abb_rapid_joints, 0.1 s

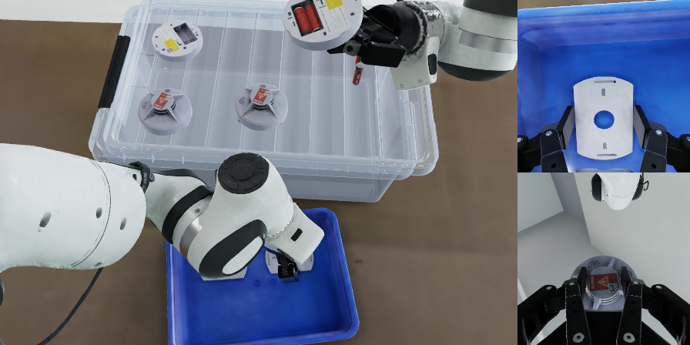R joints 16 24 -6 -98 103 55 75, 471 -34 452, -54 72 44, -76 -64 11, 45. L joints -23 10 -31 -139 -6 161 38, 336 -20 11, 4 -24 -97, -99 -13 -1, 65. Camera 1 13 910, 50 4 -87, 7 -100 -1
T_ROB_R: MoveAbsJ [16.2,23.6,-5.8,-98.0,103.3,54.8,74.7], vmax, fine, tool0;
T_ROB_R: g_MoveTo 45.1;
T_ROB_L: MoveAbsJ [-22.9,10.3,-31.0,-139.2,-6.2,160.8,38.4], vmax, fine, tool0;
T_ROB_L: g_MoveTo 65.5;

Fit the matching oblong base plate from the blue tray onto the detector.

T_ROB_R: g_MoveTo 5.2;
T_ROB_L: g_MoveTo 61.6;
